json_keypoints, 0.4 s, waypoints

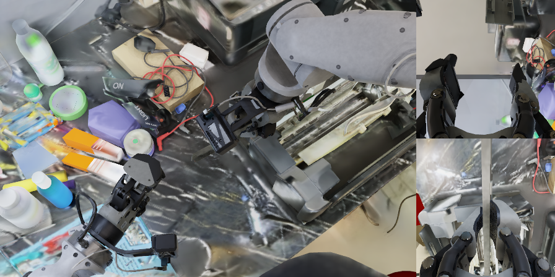R 436 -231 245, 9 28 -96, 100 -5 8, 8. L 456 -57 248, 37 -93 0, -1 0 -100, 61. Camera 188 8 947, 35 -23 -91, -55 -84 0
{"right": {"points": [424.6, -263.9, 360.1, 421.5, -229.9, 244.2, 449.5, -231.3, 246.5]}, "left": {"points": [411.9, 54.7, 248.2, 455.8, -57.0, 207.7, 456.3, -56.8, 288.8]}}

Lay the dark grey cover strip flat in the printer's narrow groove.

{"right": {"points": [400.1, -311.4, 343.1, 409.7, -277.0, 228.2, 429.4, -277.8, 231.3]}, "left": {"points": [415.7, 103.4, 249.4, 460.1, -8.2, 208.5, 460.8, -7.7, 290.7]}}
